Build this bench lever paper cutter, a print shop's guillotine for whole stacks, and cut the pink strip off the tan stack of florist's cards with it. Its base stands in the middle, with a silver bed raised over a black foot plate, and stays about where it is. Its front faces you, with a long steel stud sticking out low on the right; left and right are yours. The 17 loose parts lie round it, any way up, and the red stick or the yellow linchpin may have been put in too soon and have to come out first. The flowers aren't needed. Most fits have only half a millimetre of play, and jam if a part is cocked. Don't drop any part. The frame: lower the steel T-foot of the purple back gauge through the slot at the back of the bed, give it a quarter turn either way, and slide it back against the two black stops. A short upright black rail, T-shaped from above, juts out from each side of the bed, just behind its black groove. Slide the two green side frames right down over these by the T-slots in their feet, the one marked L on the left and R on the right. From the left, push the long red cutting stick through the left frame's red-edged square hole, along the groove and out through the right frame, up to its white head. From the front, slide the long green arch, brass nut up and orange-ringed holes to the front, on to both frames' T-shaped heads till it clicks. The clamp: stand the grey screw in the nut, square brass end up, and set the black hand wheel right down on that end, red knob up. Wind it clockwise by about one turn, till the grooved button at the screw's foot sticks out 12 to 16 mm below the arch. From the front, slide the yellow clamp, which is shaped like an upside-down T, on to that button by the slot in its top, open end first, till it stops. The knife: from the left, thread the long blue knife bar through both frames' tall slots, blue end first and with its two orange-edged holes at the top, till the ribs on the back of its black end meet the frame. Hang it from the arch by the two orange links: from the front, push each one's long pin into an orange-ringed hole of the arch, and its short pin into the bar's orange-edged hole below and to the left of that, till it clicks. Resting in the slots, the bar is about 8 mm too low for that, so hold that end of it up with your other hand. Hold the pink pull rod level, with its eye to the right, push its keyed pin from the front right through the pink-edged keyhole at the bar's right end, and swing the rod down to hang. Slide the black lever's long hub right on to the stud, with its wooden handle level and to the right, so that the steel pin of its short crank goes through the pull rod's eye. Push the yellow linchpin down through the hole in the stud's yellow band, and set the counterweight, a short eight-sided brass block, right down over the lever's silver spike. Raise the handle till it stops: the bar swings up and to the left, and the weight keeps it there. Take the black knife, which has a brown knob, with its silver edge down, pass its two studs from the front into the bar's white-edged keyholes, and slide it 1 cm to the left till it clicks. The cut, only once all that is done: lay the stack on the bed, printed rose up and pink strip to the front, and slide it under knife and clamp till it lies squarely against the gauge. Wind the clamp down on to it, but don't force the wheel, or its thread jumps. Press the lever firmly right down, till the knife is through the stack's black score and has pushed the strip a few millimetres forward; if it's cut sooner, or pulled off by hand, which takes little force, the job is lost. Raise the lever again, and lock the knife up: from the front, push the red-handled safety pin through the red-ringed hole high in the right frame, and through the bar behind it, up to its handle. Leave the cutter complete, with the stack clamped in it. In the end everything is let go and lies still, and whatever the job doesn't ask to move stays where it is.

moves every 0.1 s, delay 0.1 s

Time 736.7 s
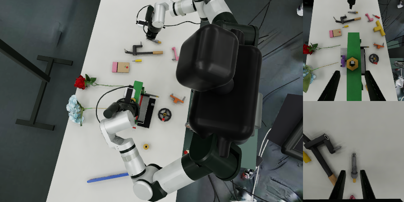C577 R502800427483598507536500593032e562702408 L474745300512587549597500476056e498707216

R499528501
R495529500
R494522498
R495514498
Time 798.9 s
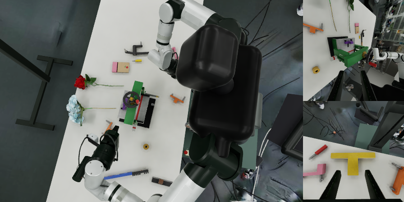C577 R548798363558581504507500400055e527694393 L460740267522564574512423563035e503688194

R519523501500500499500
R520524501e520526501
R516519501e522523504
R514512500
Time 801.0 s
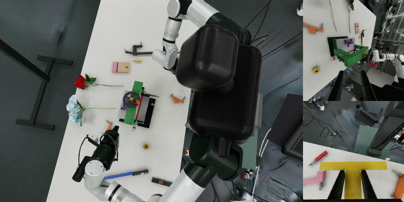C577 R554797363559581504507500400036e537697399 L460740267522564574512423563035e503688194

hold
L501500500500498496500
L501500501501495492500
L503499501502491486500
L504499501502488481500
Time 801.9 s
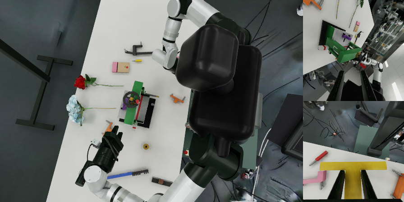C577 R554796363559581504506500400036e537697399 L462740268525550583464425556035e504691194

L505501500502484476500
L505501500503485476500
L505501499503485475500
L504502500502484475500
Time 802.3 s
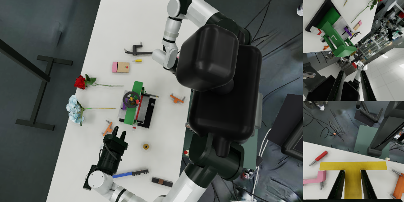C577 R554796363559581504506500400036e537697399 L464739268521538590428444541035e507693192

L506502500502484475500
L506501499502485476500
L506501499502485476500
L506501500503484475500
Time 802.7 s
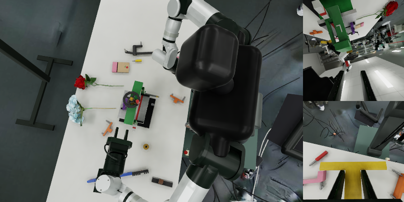C577 R554796363559581504506500400036e537697399 L466739269511528595406474519035e512693188

L506501500503484475500
L506501499502485475500
L506501499502485476500
L506501500502485476500e520501490
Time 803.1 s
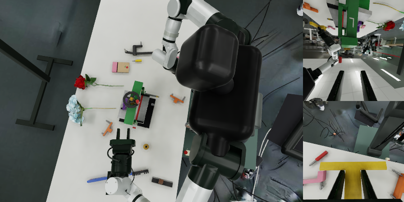C577 R554796363559581504506500400036e537697399 L468739269498522597401510496035e518692184

L506501500503485475500e522502491
L505499500503484476500
L505500500503485476500
L505500500502486477500
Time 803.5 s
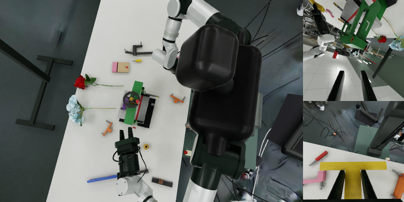C577 R554796363559581504506500400036e537697399 L470740269484522596414545475035e525691180

L505500500502488481500e516499494
L505500500502490485500e517502495
L502499500501493490500
L501499500501496493500
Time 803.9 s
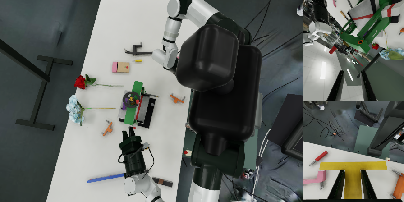C577 R554796363559581504506500400036e537697399 L471740269474525593434566464035e530689178

L500499500500498497500e505502499
Le505504500
hold
hold
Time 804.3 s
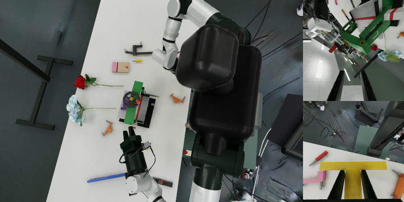C577 R554796363559581504506500400036e537697399 L472740269473526593438569463035e532689178

hold
R501500496498501500490e500500500
R502500485493503500490e501499501
R502498472487506500490e501498502
R502495460483510500490e501497503
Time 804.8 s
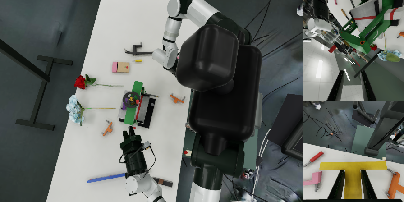C577 R554796359559581496503493400036e537697400 L472740269473526593438569462035e532689178

R498493452480513502490e502496503
R491490448479516504490e502495504
R482487449479518506490e502494505
R474486453481520508490e503494505
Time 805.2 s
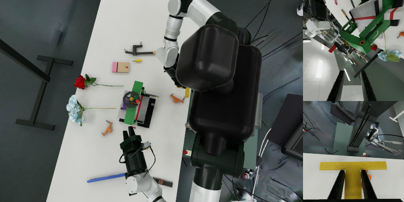C577 R552792338551576460483464408036e537695401 L472740269473526593438569462035e532689178

R467487461485522510490e503494505
R463489471489522510490e503494505
R462491481493521510490e502494504
R464494490496519509490e502495504
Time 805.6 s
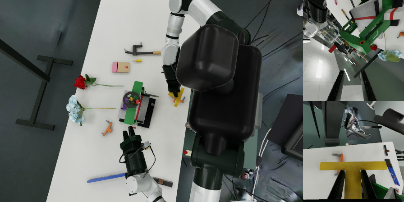C577 R537787323523571433464442427036e538693403 L472740269473526593438569462035e532689178

R470497497498516508490e502496503
R477500502500512506490e502497502
R487500503501507503490e501498501
R494500501501503501490e500499500
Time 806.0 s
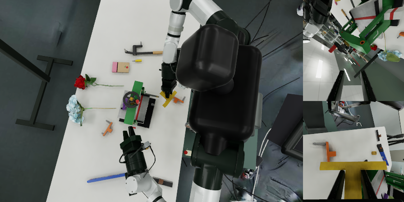C577 R526786322502570429455437437036e539691404 L472740269473526593438569462035e532689178

hold
hold
hold
hold
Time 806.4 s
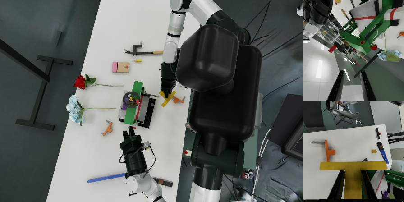C577 R525786322500571429454437437036e539691404 L472740269473526593438569462035e532689178

R494499494499503503490
R488497488498506505490
R479494475499512509490
R471492466501516513490
R474491461507512513490
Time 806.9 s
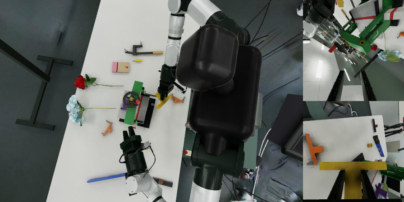C577 R517784316482570431452432444036e535692400 L472740269473526593438569462035e532689178

R479492462512510512490
R483492468518505512490
R485493474523502511490
R483490480526498511490
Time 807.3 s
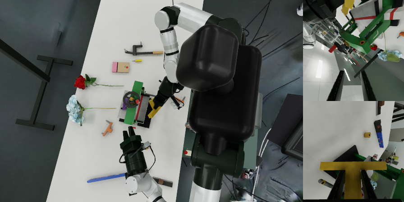C577 R507782304460578452456437436036e520694383 L472740269473526593438569462035e532689178

R484488483526496509490e478499448
R485485487526495509490e487501455
R488485489526496507490
R488485491525494507490
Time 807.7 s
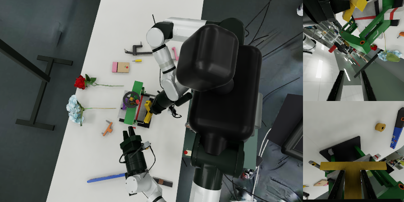C577 R501778301451586484465463414036e510693362 L472740269473526593438569462035e532689178

R484484492524493507490e497501462
R485490499521494506490e503509477
R489498503516497504490
R493501505512498502490
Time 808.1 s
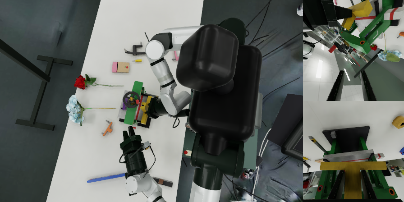C577 R495773300444582507475491404036e509692348 L472740269473526593438569462035e532689178

R494500503508499502490
R496500502504499501490e504510502
Re504510505
R501502501
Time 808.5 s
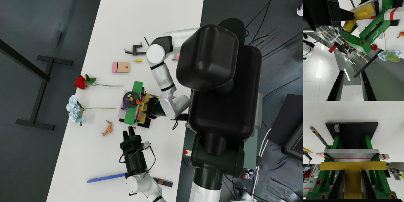C577 R493773301442580514478501403036e509694345 L472740269473526593438569462035e532689178

hold
hold
R498500501500501501490
R497500501501501502490
R497501501501500503490
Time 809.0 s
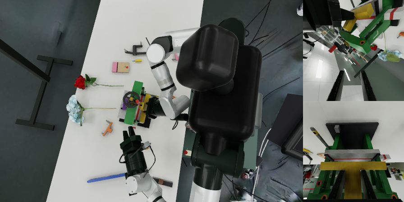C577 R493773301441580515477501403036e510695346 L472740269473526593438569462035e532689178

R498502501501500503490e504510502
R498502501501500503490e505511504
R499502501
R498501501501500502490
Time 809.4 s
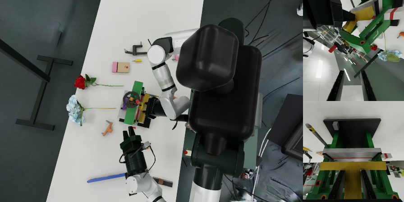C577 R492773302438577515477501403036e511698346 L472740269473526593438569462035e532689178

R497501501501500503490
R498502501501500503490
R498501501501500503490e504509502
Re504509504
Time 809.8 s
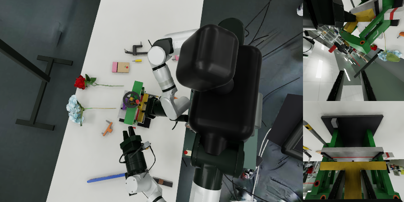C577 R490774302435574516477501403036e511699346 L472740269473526593438569462035e532689178

R500502501500501501490
R497501502
R497501502501500503490
R497501501501500503490
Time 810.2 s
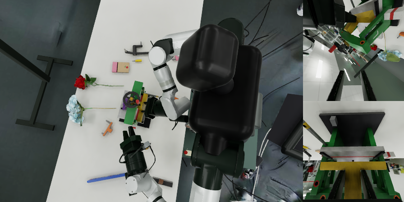C577 R490774302433573517476501403036e513701346 L472740269473526593438569462035e532689178

R498502501501500503490
R498502500e505508502
R499502501501500502490e505509503
R499502502500501502490
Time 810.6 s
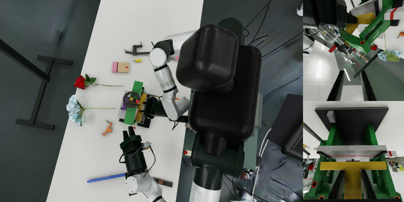C577 R488774302430570517477501403036e513702346 L472740269473526593438569462035e532689178

R497501502501500503490
R497501501501500503490
hold
R499501500500500502490
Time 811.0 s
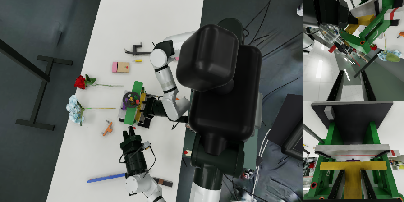C577 R487774303428567518476501403036e514704346 L472740269473526593438569462035e532689178

R498501501501500502490e505509503
R498502501501500502490e506510503
R499502502500501502490
R498501502501500503490
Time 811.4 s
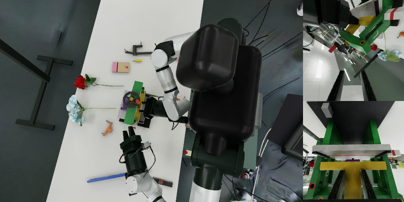C577 R487775303426565518476500403036e516706346 L472740269473526593438569462035e532689178

R498502502501500503490
R498502501501500503490
R498501501
R498501500501500502490e506509503
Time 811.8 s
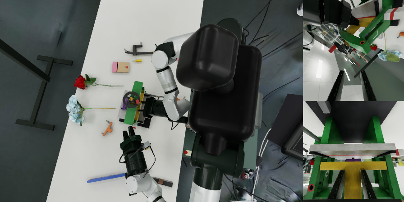C577 R485775304424562519476501403036e516707346 L472740269473526593438569462035e532689178

R498501500501500503490e507510503
R500503502
R498501502
R498501501
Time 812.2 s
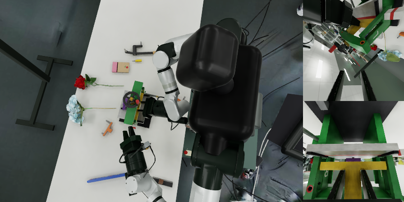C577 R485775304422559520476501403036e518709346 L472740269473526593438569462035e532689178

R497501501
R496500501
R496500501e502503504
R496499501e502503504
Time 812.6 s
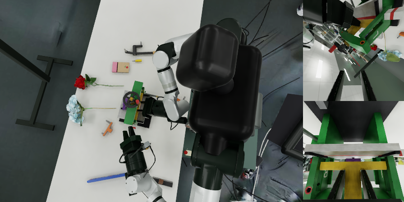C577 R484775304422559520476501403036e518709346 L472740269473526593438569462035e532689178

R498501502
R497501502
R497501501
R496500501
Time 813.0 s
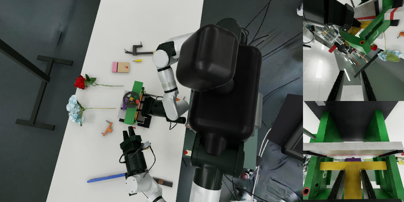C577 R483775304422559520476501403036e518710347 L472740269473526593438569462035e532689178

R496500501
R496500501
R496499501
R496499501
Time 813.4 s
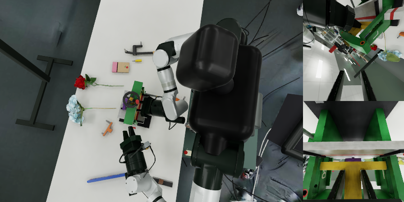C577 R482775304422559520476501403036e518710348 L472740269473526593438569462035e532689178

R495500502
R495500502
R495500502
R495499502
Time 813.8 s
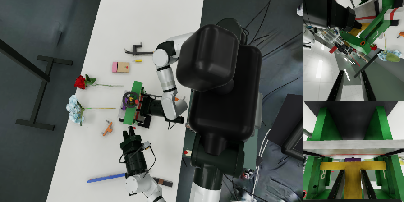C577 R481775304422559519476501403036e518709348 L472740269473526593438569462035e532689178

R496500502
R496500501
R496500501
R496500501
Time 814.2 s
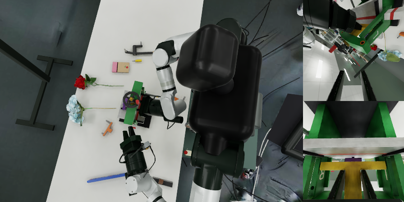C577 R480775305422559520476501403036e518709348 L472740269473526593438569462035e532689178

R496500501
R496500501
R496500501
R496500501
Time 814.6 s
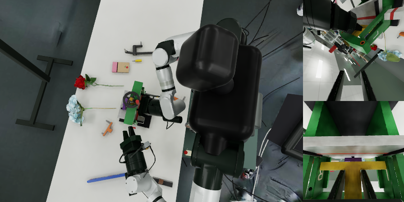C577 R479775305422559520476501403036e517709348 L472740269473526593438569462035e532689178

R496500502
R496500502
R500500500
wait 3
R499500500500500500514
R499500500500500500512
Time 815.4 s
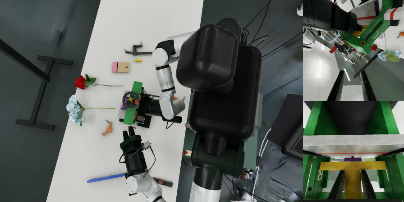C577 R478775305422559520476501403036e517709348 L472740269473526593438569462035e532689178

R500500500500500500510
hold
hold
hold
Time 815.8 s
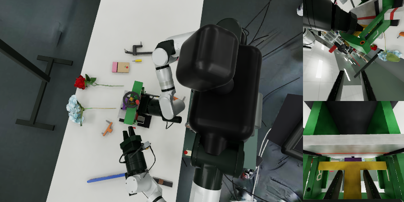C577 R478775305422559520476501403046e517708349 L472740269473526593438569462035e532689178

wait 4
R507500498499500497500
R515500497499500494500
R522499498497502490500
R527499498495505486500
R527504503491513489493e500499501
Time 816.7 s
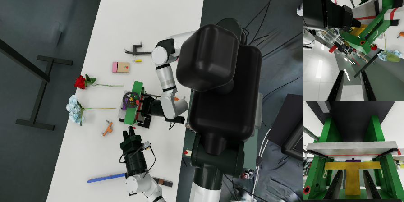C577 R485775304429568519474500403046e518709349 L472740269473526593438569462035e532689178

R526510507489521493493e505506499
R527512509489524495500
R531515508487526494500
R532516509487527493500
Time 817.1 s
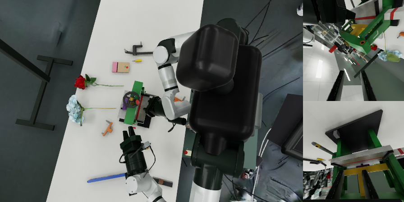C577 R496778306443578526446488416040e520712351 L472740269473526593438569462035e532689178

R531516510488527493500
R531516511488527493500e511510509
R531516510488527493500e508507512
R528514510488525494500
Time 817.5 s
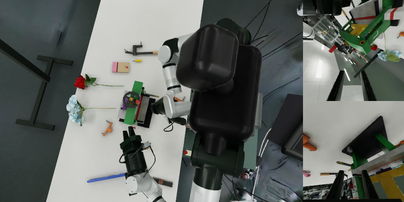C577 R508784310462588529417481447040e527718354 L472740269473526593438569462035e532689178

R530514510487526494500
R531515510487527494500
R531516510488527493500e514506523
R531515510488526493500e513502525
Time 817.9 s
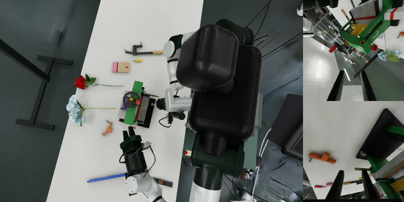C577 R520790313479595523403482486040e534723362 L472740269473526593438569462035e532689178

R529514511488525494500
R530514511488526494500
R530514511488526494500
R525512509490522495500e522501525
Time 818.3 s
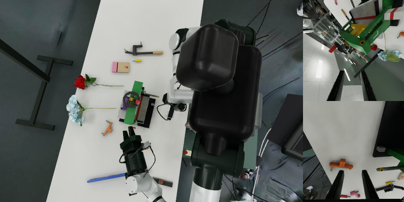C577 R531795316493599510404491526040e542725372 L472740269473526593438569462035e532689178

R522510509492518495500e518498521
R515507506495511497500
R511505505497508498500
R505502501498504499500
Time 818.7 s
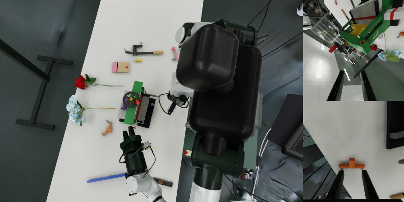C577 R539799319499600501412499547040e549725380 L472740269473526593438569462035e532689178

R502501501
hold
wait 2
R501511501
R501521501
